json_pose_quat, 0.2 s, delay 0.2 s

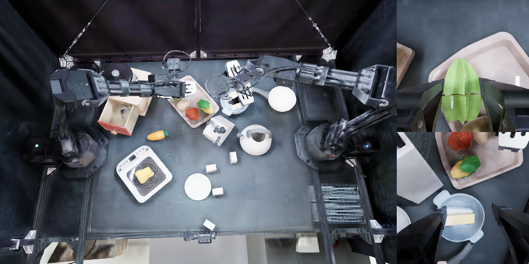R 163 -92 160, 11 38 -92, 91 33 25, 59. L 249 101 31, 48 10 -87, 12 -99 -5, 37. Camera -275 18 974, 34 -1 -94, -3 -100 0
{"right": {"position": [0.163, -0.092, 0.160], "rotation": [0.062, -0.545, -0.813, -0.194], "gripper": 0.059}, "left": {"position": [0.249, 0.101, 0.031], "rotation": [0.039, -0.965, -0.053, -0.253], "gripper": 0.037}}

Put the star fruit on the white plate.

{"right": {"position": [0.164, -0.092, 0.160]}, "left": {"position": [0.250, 0.097, 0.086], "rotation": [0.026, -0.965, -0.052, -0.257], "gripper": 0.000}}
